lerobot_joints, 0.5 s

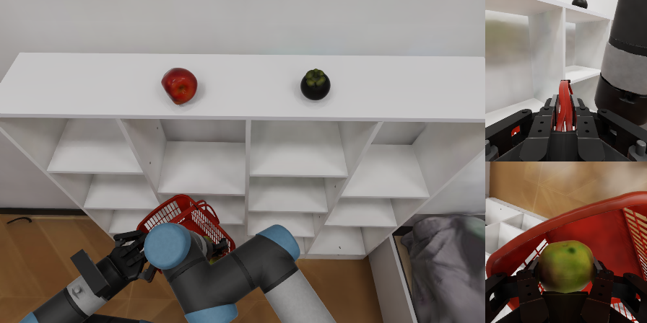R joints -146 -92 83 -87 -104 194, 369 95 182, 21 -14 -97, -31 93 -20, 53. L joints -187 -118 131 -188 -128 3, 378 190 302, 71 -70 -6, -70 -71 0, 15. Camera 142 3 971, 55 1 -84, 1 -100 0
{"right_j1.pos": -145.6, "right_j2.pos": -91.6, "right_j3.pos": 83.1, "right_j4.pos": -87.4, "right_j5.pos": -103.6, "right_j6.pos": 194.3, "right_grip.pos": 62, "left_j1.pos": -186.6, "left_j2.pos": -118.2, "left_j3.pos": 130.8, "left_j4.pos": -188.3, "left_j5.pos": -128.3, "left_j6.pos": 2.5, "left_grip.pos": 17}

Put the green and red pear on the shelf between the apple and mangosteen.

{"right_j1.pos": -150.3, "right_j2.pos": -95.6, "right_j3.pos": 71.7, "right_j4.pos": -84.4, "right_j5.pos": -104.5, "right_j6.pos": 186.6, "right_grip.pos": 15, "left_j1.pos": -186.6, "left_j2.pos": -118.2, "left_j3.pos": 130.8, "left_j4.pos": -188.3, "left_j5.pos": -128.3, "left_j6.pos": 2.5, "left_grip.pos": 0}
